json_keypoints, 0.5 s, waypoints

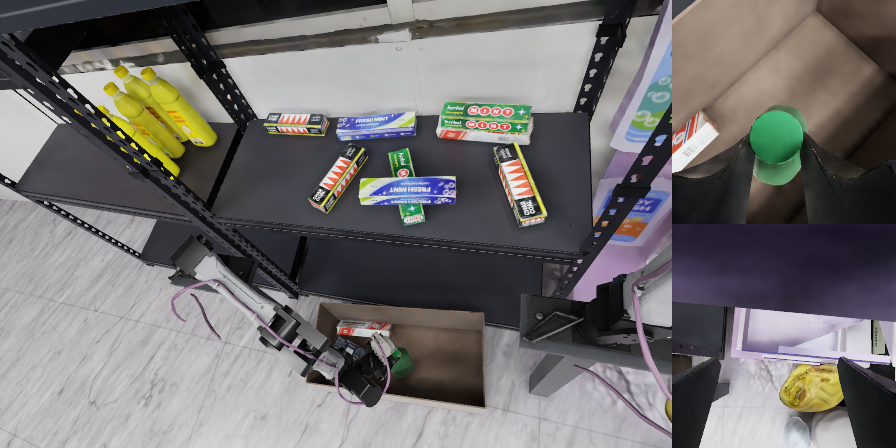R 112 -678 222, 84 0 -54, 2 -100 3, 87. L -41 21 -443, 66 -54 -52, -63 -78 0, 32. Camera -224 -226 732, 42 38 -82, 25 -92 -30
{"right": {"points": [11.2, -678.3, 287.3, 110.9, -624.3, 221.1, 113.3, -731.2, 223.8]}, "left": {"points": [-120.8, 85.8, -380.7, -57.4, 1.0, -442.8, -24.8, 41.2, -442.8]}}

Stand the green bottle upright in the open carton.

{"right": {"points": [11.2, -678.2, 287.4, 111.0, -624.1, 221.2, 113.3, -731.0, 223.9]}, "left": {"points": [-119.0, 114.2, -393.5, -44.3, 42.7, -455.2, -31.8, 58.4, -455.0]}}
